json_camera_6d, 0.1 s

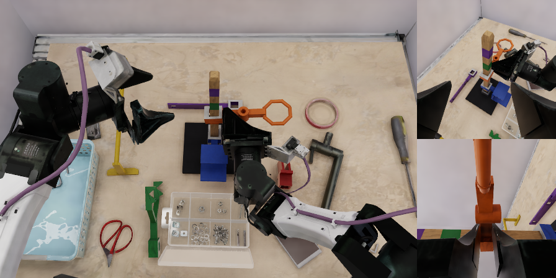R 51 -51 862, 4 -91 41, 13 41 90, 16. L -95 -80 693, 86 -38 34, 49 80 -35, 88. Camera 983, -2 -40 -92
{"right": {"position": [0.051, -0.051, 0.862], "rotation": [0.990, -0.023, -0.137, 0.134, 0.410, 0.902], "gripper": 0.016}, "left": {"position": [-0.095, -0.080, 0.693], "rotation": [0.137, -0.462, -0.876, 0.489, 0.801, -0.346], "gripper": 0.088}}

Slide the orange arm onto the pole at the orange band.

{"right": {"position": [0.050, -0.050, 0.864], "rotation": [0.990, -0.025, -0.142, 0.139, 0.416, 0.899], "gripper": 0.000}, "left": {"position": [-0.095, -0.080, 0.693], "rotation": [0.137, -0.463, -0.876, 0.489, 0.800, -0.347], "gripper": 0.089}}
